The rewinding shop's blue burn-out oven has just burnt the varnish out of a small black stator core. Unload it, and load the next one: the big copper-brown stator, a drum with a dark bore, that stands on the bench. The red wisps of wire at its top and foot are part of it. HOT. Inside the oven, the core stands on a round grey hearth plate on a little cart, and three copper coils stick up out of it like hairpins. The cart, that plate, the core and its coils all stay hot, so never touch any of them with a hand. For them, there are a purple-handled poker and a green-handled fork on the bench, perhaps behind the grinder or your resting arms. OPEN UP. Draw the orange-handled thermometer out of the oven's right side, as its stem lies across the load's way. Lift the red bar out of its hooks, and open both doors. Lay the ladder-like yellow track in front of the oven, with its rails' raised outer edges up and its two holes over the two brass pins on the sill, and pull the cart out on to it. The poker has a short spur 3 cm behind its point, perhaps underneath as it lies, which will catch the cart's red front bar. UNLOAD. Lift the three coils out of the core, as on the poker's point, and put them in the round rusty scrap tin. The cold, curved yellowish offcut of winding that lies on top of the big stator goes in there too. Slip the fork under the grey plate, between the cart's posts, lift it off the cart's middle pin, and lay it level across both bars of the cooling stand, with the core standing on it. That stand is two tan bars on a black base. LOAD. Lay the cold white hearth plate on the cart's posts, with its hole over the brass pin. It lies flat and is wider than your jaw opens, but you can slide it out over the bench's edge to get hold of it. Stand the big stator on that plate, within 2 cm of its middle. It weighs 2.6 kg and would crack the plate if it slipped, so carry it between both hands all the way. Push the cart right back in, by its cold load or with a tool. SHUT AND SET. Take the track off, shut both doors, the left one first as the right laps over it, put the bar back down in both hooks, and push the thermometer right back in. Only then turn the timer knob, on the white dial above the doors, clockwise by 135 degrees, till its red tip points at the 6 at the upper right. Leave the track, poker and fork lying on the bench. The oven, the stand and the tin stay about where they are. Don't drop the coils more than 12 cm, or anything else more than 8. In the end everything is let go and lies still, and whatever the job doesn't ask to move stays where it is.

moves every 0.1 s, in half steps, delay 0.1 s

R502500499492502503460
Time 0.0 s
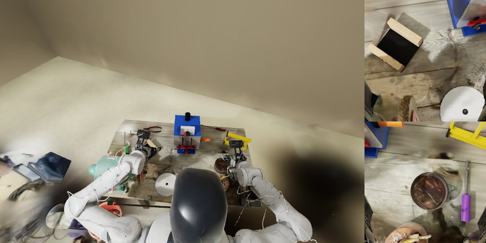C549 R579712373493558581600502507121e638714282 L458709383517560578598499480121e388708297

R501498497484504505460
R502492499475508509460
R503492501469510510460e502416522
R507486503469512510462
R514484500469514510477
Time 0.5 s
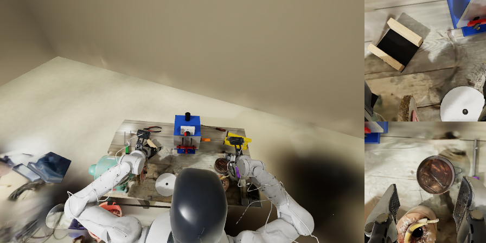C549 R579713372492574567599510501056e637705287 L458709383517560578598499480121e388708297

R510486501470514512492
R511488502471514514500
R511492502475512520500
R512494504481512526500
R506508510493510533500
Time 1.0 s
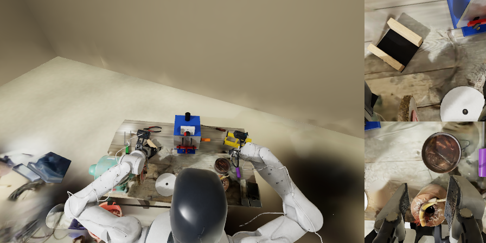C549 R580711372485587547596524486041e636690288 L458709383517560578598499480121e388708297

R502516515502510537500e519524467
R501530521504514536500e518528465
R497536525504518533500
R488544526503520534500
R487546527501520532500
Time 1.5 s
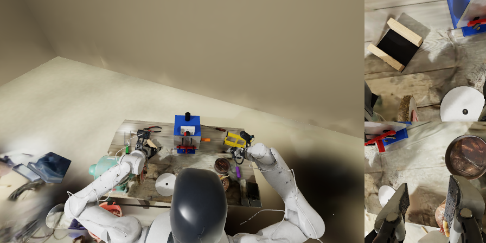C549 R579715377464578552581553476041e639697283 L458709383517560578598499480121e388708297

R484548531500522531500
R479550534498522530500
R474550538495524529500
R468548544494526528500e490522518
R465546546490526525500e484516531
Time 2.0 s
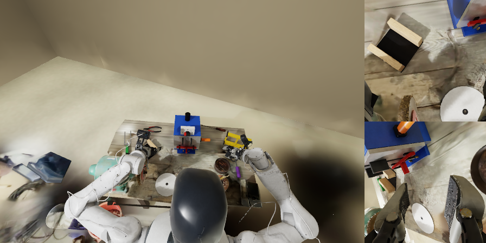C549 R574725388456566561556573461041e639706283 L458709383517560578598499480121e388708297

R464542549488528522500
R475524528493516511500
R472522530493516511500
R468524546489526516500
R469522529491514513500e483494532
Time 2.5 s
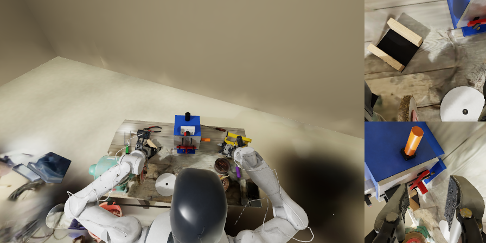C549 R568733398460564566534577446041e634711291 L458709383517560578598499480121e388708297

R469520529490516511500e483484532
R476518544488526510500
R469514534492516510500
R474512526494514509500
R479512527493516507500e478490528
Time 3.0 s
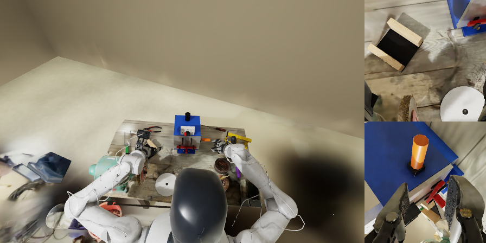C549 R560737407464565567516575435041e628712300 L458709383517560578598499480121e388708297

R473512524494512506500e478484528
R483508522495512503500
R488506515497508502500
R489504512497506502500
R492504510497506502500
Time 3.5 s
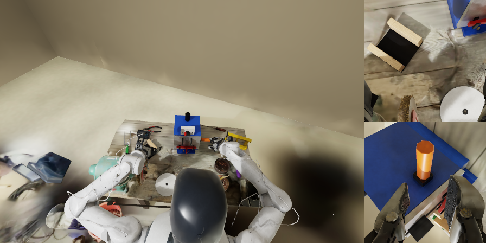C549 R556740412468567567505572431041e623710306 L458709383517560578598499480121e388708297

R490502511498506504500
R490502511498506504500e492486510
R490504511498506504500e490484511
R492504510498506501500
R494502506
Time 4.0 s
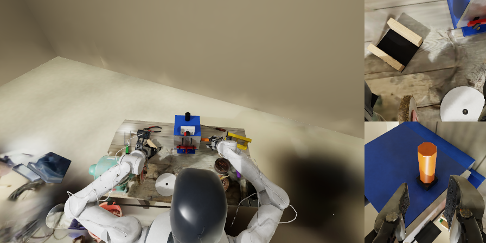C549 R554740415470567568499570429041e621709308 L458709383517560578598499480121e388708297

hold
hold
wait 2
R496512512
R491522520
R490526521
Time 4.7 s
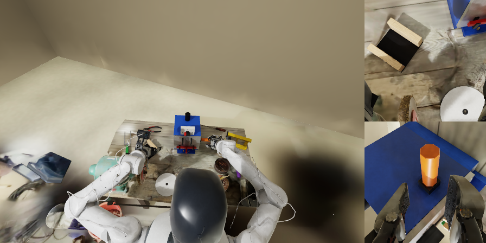C549 R553741417471567568498570429041e619709310 L458709383517560578598499480121e388708297

R493518511
R495514510
R495514510
R494516509
R495514508
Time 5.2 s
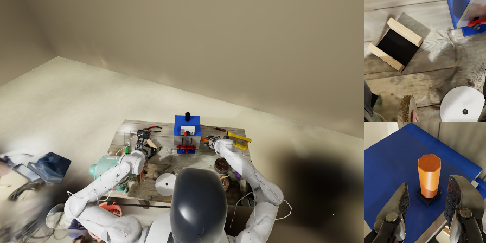C549 R552745421471568568498570429041e616710312 L458709383517560578598499480121e388708297

R495512508
R496512509
R495512508e493492507
R496510505e496492505
R499502503499498498460
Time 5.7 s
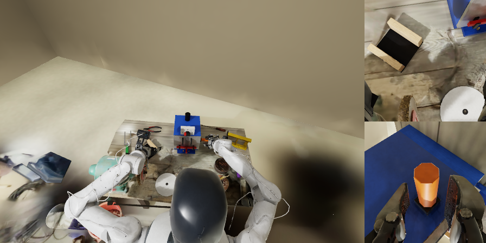C549 R551748423471568567498570429041e614710314 L458709383517560578598499480121e388708297

R499500503500500500460
R500500500500500500473
R499500498500500500478
R499500498500500500478
R499500498500500500478
hold
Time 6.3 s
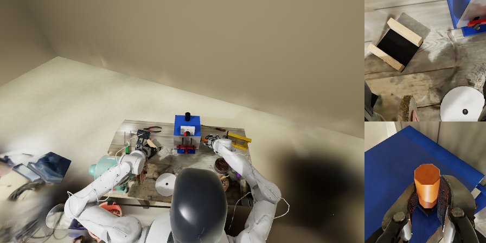C549 R551748423471568567498570429023e614710314 L458709383517560578598499480121e388708297

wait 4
R526502500
R552502500
R575502500
R578502500
R571502500
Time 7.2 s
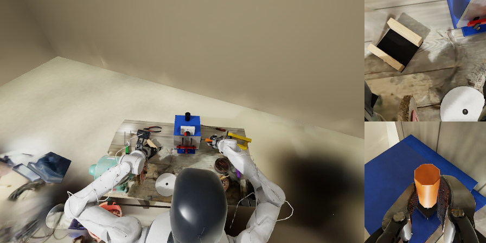C549 R560748423470568567498570429023e618709311 L458709383517560578598499480121e388708297

R571502500
R575502500
R571502500
R571502500
R574502498499500498490
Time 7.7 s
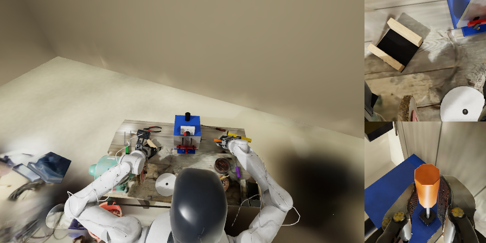C549 R576748422470568567498570429023e624708305 L458709383517560578598499480121e388708297

R566504499
R545510488489500498490
R530514476482498497490e503472501
R529524463476500496490e503470498
R530534450472500494490
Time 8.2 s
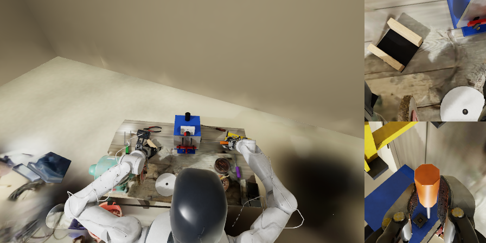C549 R587752418470575559501562422023e627705303 L458709383517560578598499480121e388708297

R524526466481502496490
R522526474482506497490
R522532472476508499490
R514522481485506498490e495474508
R511514491482508497490e484456520
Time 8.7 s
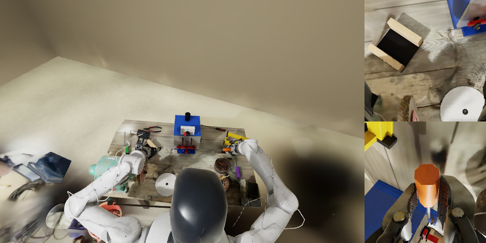C549 R592760409473586543499545411023e626702304 L458709383517560578598499480121e388708297

R516514488473510495490
R517518497480508494490
R517520501487506494490
R510516501492504498490
R508512502
